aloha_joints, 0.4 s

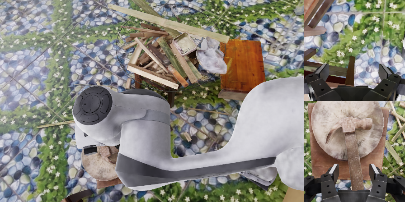R joints 32 1 2 -105 -1 108 -62, 477 41 385, 2 1 -100, 79 -62 2, 52. L joints -1 -41 -1 -154 1 111 44, 322 274 317, -2 2 -100, -100 2 2, 85. Camera 321 63 987, 24 -30 -92, -80 -60 -2
[-0.019, -0.717, -0.011, -2.684, 0.013, 1.944, 0.768, 1.00, 0.559, 0.026, 0.035, -1.837, -0.011, 1.882, -1.088, 0.61]

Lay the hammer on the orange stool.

[-0.019, -0.717, -0.011, -2.684, 0.013, 1.944, 0.768, 1.00, 0.563, 0.096, 0.047, -1.750, -0.006, 1.841, -1.195, 0.61]
